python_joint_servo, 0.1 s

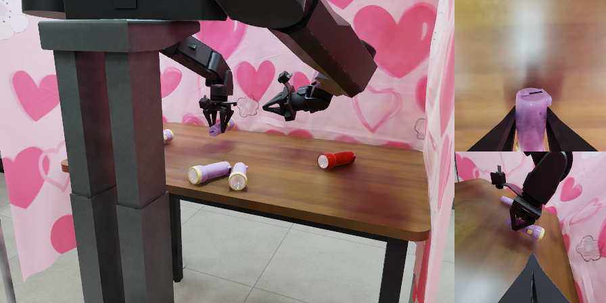R joints -64 12 68 -33 11 51 -57, 578 -11 141, -2 97 -26, 90 13 42, 0. L joints 83 -16 -120 59 -55 -33 58, 541 141 65, -10 -1 -99, 4 100 -1, 36. Camera -569 -399 377, 87 40 -30, 42 -91 0
right.servo_j([-1.126, 0.209, 1.188, -0.571, 0.200, 0.893, -0.988])
right.gripper.move(0.000)
left.servo_j([1.448, -0.273, -2.091, 1.032, -0.958, -0.581, 1.011])
left.gripper.move(0.036)

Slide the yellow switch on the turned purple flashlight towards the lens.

right.servo_j([-1.131, 0.216, 1.185, -0.572, 0.200, 0.891, -0.985])
left.servo_j([1.368, -0.247, -2.057, 0.898, -1.010, -0.551, 1.059])
left.gripper.move(0.020)
